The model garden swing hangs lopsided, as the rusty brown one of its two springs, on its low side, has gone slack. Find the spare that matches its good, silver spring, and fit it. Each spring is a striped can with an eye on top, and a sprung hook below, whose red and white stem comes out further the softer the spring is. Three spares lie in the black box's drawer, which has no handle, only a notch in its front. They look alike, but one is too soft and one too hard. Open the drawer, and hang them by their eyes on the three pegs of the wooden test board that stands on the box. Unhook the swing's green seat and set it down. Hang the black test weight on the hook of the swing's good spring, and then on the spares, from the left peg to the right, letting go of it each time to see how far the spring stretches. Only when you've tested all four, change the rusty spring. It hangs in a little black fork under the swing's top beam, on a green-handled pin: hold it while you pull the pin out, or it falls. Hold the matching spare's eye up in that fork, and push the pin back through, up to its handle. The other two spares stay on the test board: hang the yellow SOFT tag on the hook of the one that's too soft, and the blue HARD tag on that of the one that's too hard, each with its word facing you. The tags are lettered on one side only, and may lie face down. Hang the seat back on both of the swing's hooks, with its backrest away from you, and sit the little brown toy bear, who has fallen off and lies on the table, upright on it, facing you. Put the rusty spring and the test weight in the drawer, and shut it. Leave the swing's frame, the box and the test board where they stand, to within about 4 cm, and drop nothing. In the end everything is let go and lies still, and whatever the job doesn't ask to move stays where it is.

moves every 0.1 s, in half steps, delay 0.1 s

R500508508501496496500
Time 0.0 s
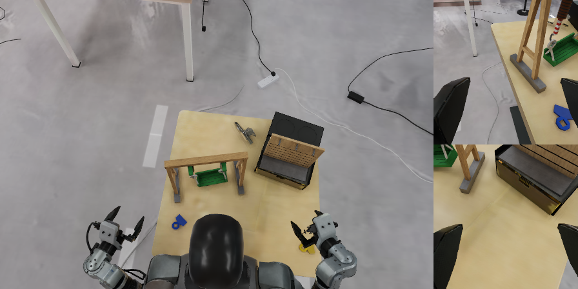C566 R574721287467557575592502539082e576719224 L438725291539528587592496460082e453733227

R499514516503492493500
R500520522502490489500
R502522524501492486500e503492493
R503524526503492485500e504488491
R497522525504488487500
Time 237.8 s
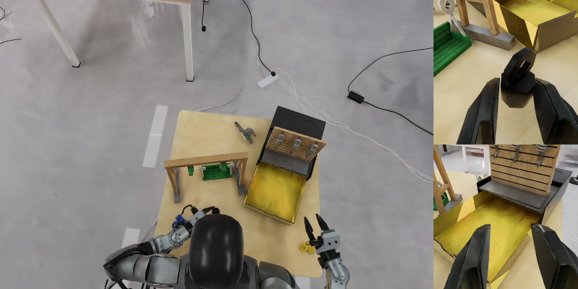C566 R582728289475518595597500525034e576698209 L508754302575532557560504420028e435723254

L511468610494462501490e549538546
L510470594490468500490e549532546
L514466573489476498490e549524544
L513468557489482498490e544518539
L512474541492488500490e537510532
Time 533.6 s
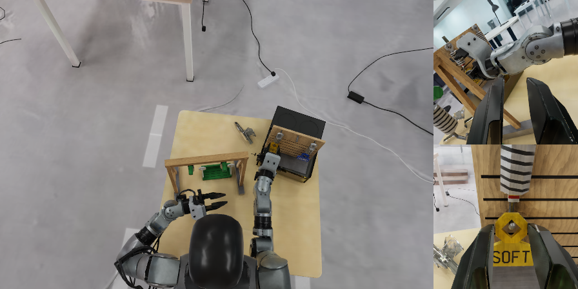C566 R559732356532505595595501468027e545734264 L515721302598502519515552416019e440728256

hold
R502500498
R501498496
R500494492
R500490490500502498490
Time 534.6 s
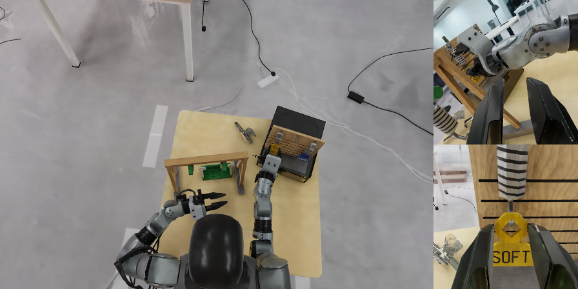C566 R559730353532506594595501468027e544734262 L515721302598502519515552416019e440728256

R494490489
R496494489
R496496491
R496496491
R496498491
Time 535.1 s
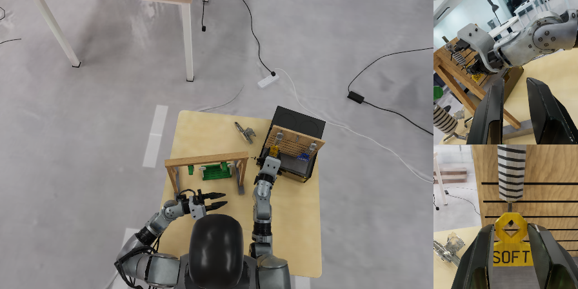C566 R558729351532506594595500468027e544735261 L515721302598502519515552416019e440728256

R496498489
R496500489
R497498493
R497500494
R497502493
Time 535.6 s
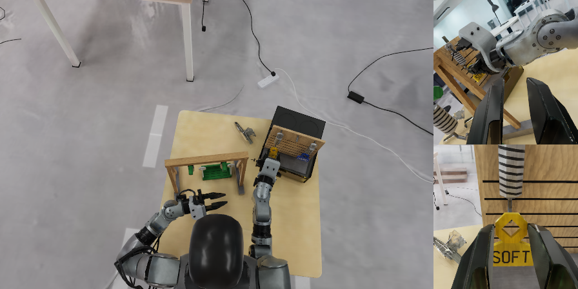C566 R558729349532506594595500468027e543736259 L515721302598502519515552416019e440728256

R497504493
R497502494
R497500496
R497502496
R499504496
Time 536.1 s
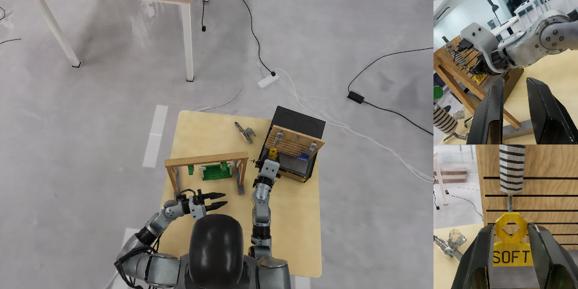C566 R557730348532506594595500468027e543736258 L515721302598502519515552416019e440728256

R499504496
hold
hold
hold
R500500500
R500498502
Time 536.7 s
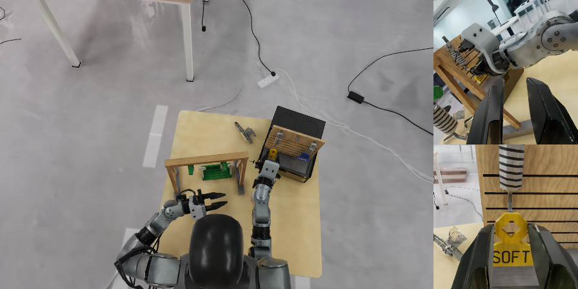C566 R557730348532506594595500467027e543736258 L515721302598502519515552416019e440728256

R503496506502502500490
R504494509
R507492513
R508494513
R508498509
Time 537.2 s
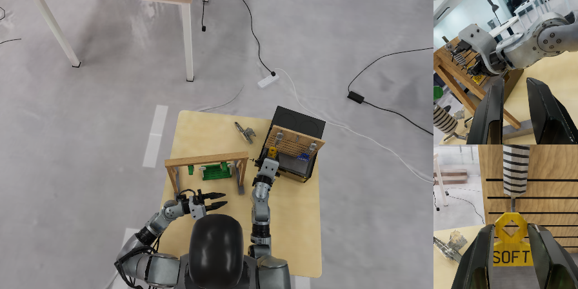C566 R557729350533505594595500467027e543735260 L515721302598502519515552416019e440728256

R506500509
R506498511
R507498513
R506500511
R504502509
